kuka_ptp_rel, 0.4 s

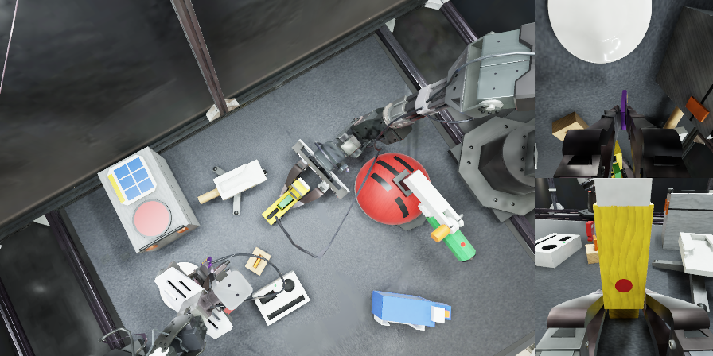R joints -43 39 34 -57 -72 15, 177 -24 21, -19 97 -15, 98 19 1, 29. L joints 13 -12 53 36 31 -23, 142 185 76, 39 -29 -87, 92 17 36, 4. Camera 131 52 753, 15 -8 -99, -51 -86 0

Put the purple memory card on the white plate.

R: PTP_REL {A1 -0.02, A2 0.00, A3 0.00, A4 -0.05, A5 -0.01, A6 0.00}
R: GRIP(0.0)
L: PTP_REL {A1 -4.98, A2 -6.23, A3 9.61, A4 12.10, A5 3.04, A6 -13.53}
L: GRIP(0.0)
